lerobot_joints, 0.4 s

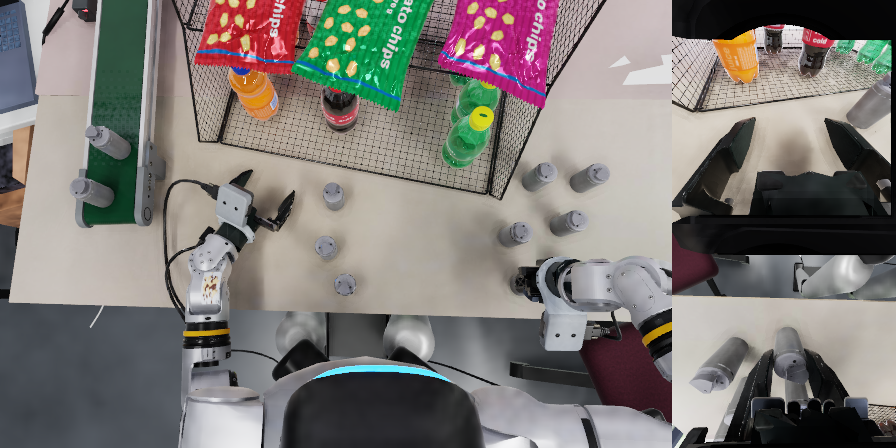R joints -29 -106 47 -14 -49 -60 28, 162 -260 44, -2 1 -100, -3 100 1, 34. L joints -1 21 6 -5 -16 17 -32, 315 164 26, 84 -42 -34, -43 -90 5, 82. Camera 131 9 707, 17 6 -98, 4 -100 -5
{"right_j1.pos": -28.9, "right_j2.pos": -106.2, "right_j3.pos": 46.8, "right_j4.pos": -14.2, "right_j5.pos": -48.9, "right_j6.pos": -59.5, "right_j7.pos": 28.1, "right_grip.pos": 42, "left_j1.pos": -1.4, "left_j2.pos": 20.9, "left_j3.pos": 6.0, "left_j4.pos": -5.2, "left_j5.pos": -15.9, "left_j6.pos": 17.1, "left_j7.pos": -31.8, "left_grip.pos": 100}

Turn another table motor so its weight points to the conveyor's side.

{"right_j1.pos": -29.6, "right_j2.pos": -107.9, "right_j3.pos": 46.2, "right_j4.pos": -14.2, "right_j5.pos": -46.7, "right_j6.pos": -60.3, "right_j7.pos": 28.3, "right_grip.pos": 73, "left_j1.pos": -1.4, "left_j2.pos": 20.9, "left_j3.pos": 6.0, "left_j4.pos": -5.2, "left_j5.pos": -15.9, "left_j6.pos": 17.1, "left_j7.pos": -31.8, "left_grip.pos": 100}
